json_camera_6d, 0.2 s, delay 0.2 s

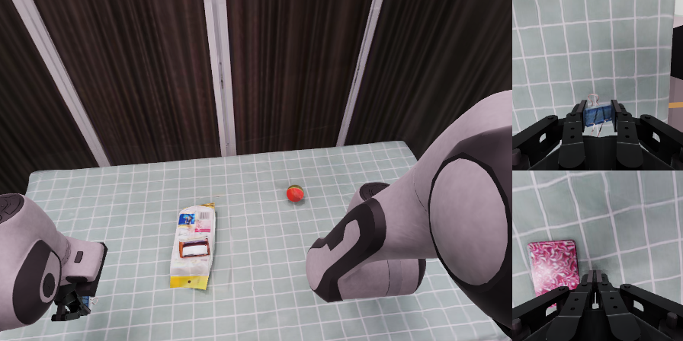R 209 260 807, 1 68 74, -7 74 -67, 1. L -355 270 717, 0 66 75, 3 75 -66, 28. Camera 809, -1 -66 -75
{"right": {"position": [0.209, 0.260, 0.807], "rotation": [0.998, 0.041, -0.056, -0.068, 0.735, -0.674], "gripper": 0.001}, "left": {"position": [-0.355, 0.270, 0.717], "rotation": [0.999, -0.028, 0.021, 0.035, 0.747, -0.664], "gripper": 0.028}}

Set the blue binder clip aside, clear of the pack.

{"right": {"position": [0.209, 0.263, 0.816], "rotation": [0.998, 0.043, -0.052, -0.067, 0.748, -0.660], "gripper": 0.000}, "left": {"position": [-0.364, 0.305, 0.741], "rotation": [0.996, -0.074, 0.049, 0.088, 0.748, -0.658], "gripper": 0.000}}
